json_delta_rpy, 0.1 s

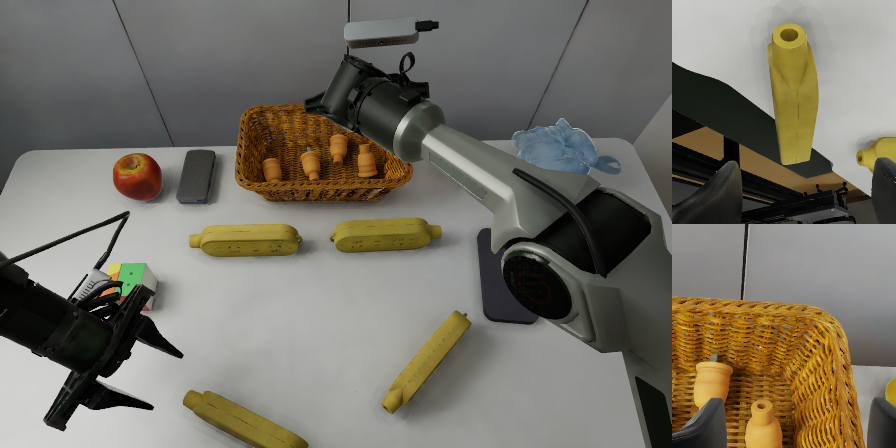R 543 -47 212, 73 -13 -67, -1 -98 18, 48. L 167 216 122, -21 -60 -77, 90 -43 9, 56. Camera 9 3 687, 55 0 -83, 0 -100 0

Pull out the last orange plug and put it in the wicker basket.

{"right": {"position": {"x": -0.3, "y": 0.1, "z": 0.5}}, "left": {"position": {"x": 0.2, "y": 0.5, "z": 0.0}}}
